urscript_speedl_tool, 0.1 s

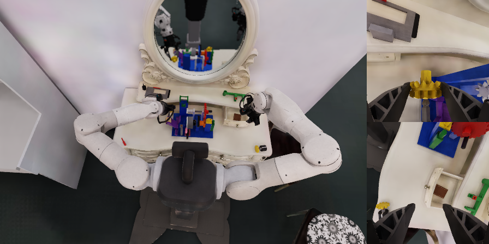R 351 1009 568, -9 98 20, -23 -21 95, 46. L -82 1133 687, 34 81 48, 93 -35 -8, 45. Camera 1242, 1 88 47, 100 -1 0

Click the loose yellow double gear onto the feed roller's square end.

speedl(in_tool([0.000, 0.000, 0.000, 0.00, 0.00, 0.00]), a=5) # right
rq_move(111) # right
speedl(in_tool([-0.010, 0.002, -0.002, 0.00, 0.00, 0.00]), a=5) # left
rq_move(255) # left
